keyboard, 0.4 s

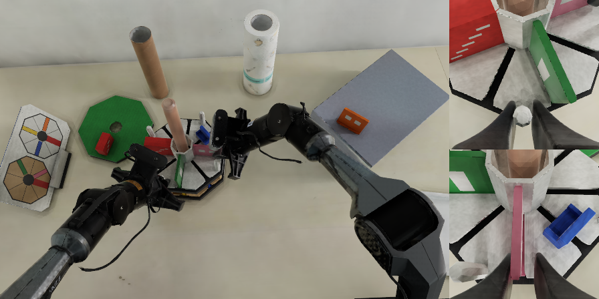R -24 748 314, -60 80 6, 10 0 99, 17. L -153 740 234, 24 86 45, 89 0 -46, 13. Camera 865, -1 92 39, 100 2 0

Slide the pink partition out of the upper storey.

R> d5 r1 s3 x17 L> x13
